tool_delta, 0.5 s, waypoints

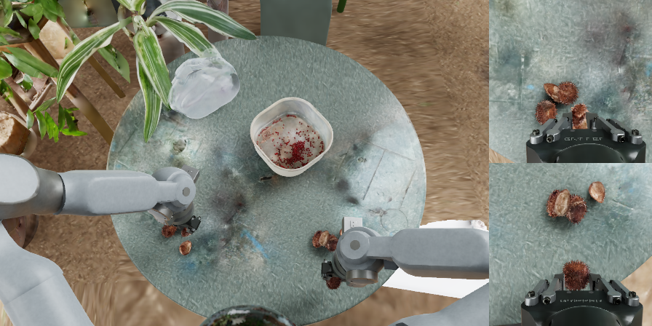R 210 1174 197, 0 100 -1, 100 0 -10, 34. L -167 1181 325, 0 100 0, 92 0 -40, 21. Camera 1242, -1 92 40, 100 1 0

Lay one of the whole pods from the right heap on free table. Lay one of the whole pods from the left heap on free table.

R532433505500501477466 L531549500500500516479
